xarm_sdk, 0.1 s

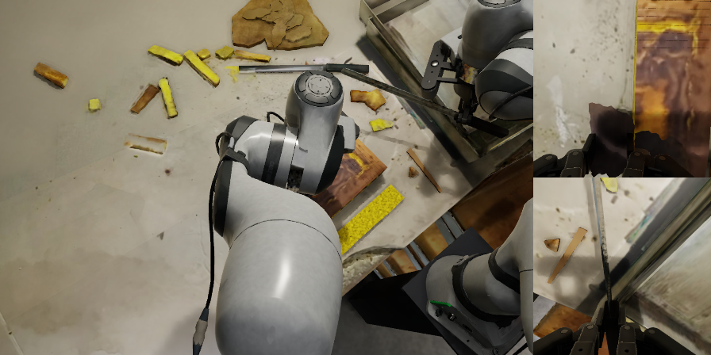R 280 -539 137, -25 -15 -96, 51 -86 0, 17. L 424 -182 93, 0 -1 -100, -100 -7 0, 36. Camera 233 58 943, 24 -19 -95, -61 -79 0
right.set_servo_cartesian([279.9, -539.3, 136.6, 179.8, 16.8, 30.3])
right.set_gripper_position(162)
left.set_servo_cartesian([423.6, -182.4, 93.2, -179.8, -0.3, -85.8])
left.set_gripper_position(345)

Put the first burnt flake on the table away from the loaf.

right.set_servo_cartesian([279.9, -539.2, 136.6, 179.9, 16.8, 30.3])
right.set_gripper_position(0)
left.set_servo_cartesian([463.6, -176.1, 88.4, -180.2, 0.2, -86.7])
left.set_gripper_position(340)
